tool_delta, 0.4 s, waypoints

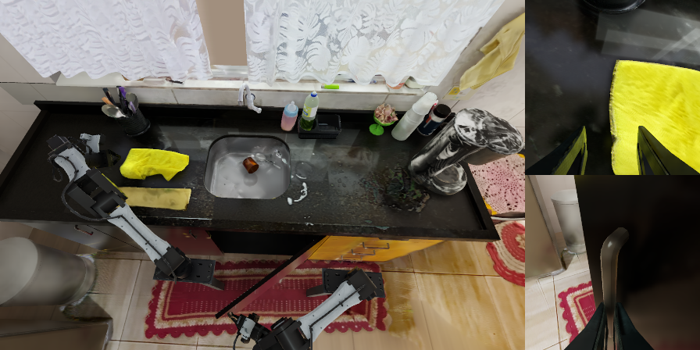R -114 1123 -43, -86 27 43, 44 -1 90, 9. L -633 851 550, 17 79 60, 98 -21 1, 42. Camera 919, 0 88 48, 100 0 0

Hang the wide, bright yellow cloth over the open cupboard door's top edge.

R502500501499500499491 L487502551500502496499
